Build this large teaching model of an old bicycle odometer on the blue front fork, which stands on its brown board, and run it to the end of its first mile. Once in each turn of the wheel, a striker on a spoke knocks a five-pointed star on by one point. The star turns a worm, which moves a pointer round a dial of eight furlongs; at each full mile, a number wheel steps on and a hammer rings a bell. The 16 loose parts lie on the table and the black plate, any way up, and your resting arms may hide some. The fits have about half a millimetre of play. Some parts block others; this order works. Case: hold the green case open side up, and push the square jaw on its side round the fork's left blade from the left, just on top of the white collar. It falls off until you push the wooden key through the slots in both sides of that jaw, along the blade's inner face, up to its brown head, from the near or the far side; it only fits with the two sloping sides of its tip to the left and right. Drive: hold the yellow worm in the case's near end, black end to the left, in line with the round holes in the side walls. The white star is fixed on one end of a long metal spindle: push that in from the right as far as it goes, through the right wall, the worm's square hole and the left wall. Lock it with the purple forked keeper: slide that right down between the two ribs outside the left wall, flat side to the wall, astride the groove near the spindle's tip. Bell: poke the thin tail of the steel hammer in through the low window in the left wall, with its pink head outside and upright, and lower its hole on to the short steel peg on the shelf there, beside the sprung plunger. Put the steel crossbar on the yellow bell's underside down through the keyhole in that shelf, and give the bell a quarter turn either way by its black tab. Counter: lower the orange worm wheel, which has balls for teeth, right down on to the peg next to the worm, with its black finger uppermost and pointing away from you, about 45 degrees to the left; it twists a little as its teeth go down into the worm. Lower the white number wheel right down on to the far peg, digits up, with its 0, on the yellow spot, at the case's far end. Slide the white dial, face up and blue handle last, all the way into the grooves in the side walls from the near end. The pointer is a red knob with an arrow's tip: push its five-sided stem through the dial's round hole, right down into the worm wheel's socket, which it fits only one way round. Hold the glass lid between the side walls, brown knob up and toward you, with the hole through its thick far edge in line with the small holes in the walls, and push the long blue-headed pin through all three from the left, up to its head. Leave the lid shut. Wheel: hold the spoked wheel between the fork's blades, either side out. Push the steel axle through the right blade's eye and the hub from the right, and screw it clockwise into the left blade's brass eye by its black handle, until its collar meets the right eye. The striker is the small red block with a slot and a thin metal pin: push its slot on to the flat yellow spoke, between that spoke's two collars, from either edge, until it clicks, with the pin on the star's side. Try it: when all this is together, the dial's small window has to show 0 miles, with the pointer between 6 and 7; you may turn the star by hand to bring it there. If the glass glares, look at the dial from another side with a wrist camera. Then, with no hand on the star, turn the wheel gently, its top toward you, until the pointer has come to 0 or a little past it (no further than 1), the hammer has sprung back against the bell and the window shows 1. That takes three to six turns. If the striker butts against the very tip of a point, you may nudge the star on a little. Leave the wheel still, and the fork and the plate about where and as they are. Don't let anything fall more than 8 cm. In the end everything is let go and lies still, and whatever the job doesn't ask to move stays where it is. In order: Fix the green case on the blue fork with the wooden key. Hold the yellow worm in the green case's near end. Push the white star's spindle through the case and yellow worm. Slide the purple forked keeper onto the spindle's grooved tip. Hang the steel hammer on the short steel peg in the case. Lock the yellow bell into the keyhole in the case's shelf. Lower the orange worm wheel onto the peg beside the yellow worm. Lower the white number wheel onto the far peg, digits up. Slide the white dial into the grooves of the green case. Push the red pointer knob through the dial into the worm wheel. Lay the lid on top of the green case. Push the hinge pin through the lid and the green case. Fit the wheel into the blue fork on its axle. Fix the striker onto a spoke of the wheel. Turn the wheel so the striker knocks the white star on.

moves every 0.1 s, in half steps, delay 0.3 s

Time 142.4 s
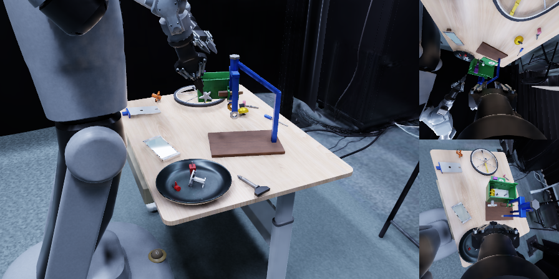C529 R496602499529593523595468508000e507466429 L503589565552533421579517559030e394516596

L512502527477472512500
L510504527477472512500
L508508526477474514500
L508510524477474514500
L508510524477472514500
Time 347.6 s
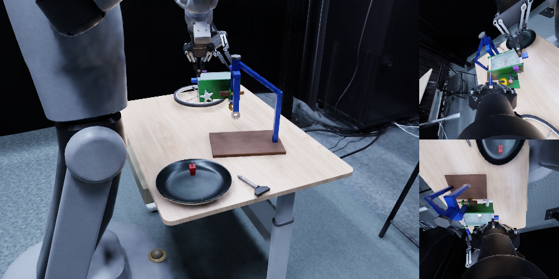C529 R490597532496587548400500491010e519484423 L518600554549574453414551491012e409491590

L499496484
L501496484
L501496482
L499496482
L499496484
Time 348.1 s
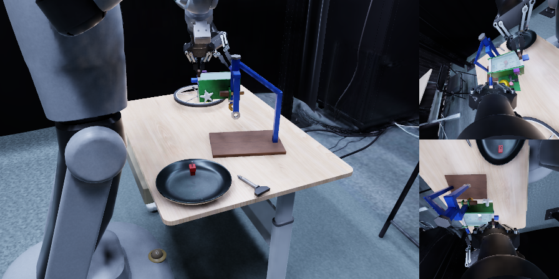C529 R490597532496587548400500491010e519484423 L519600552549574453414551491012e409491590

L499496484
L501496482
L500500500500500500490
L500500500
hold
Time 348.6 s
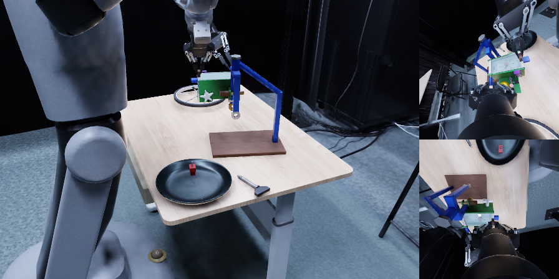C529 R490597532496587548400500491010e519484423 L519600550549574453414551491012e409491590

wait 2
L500500498
L500500494
L499500492
L499498492
L499498492
L499498490
L499498488
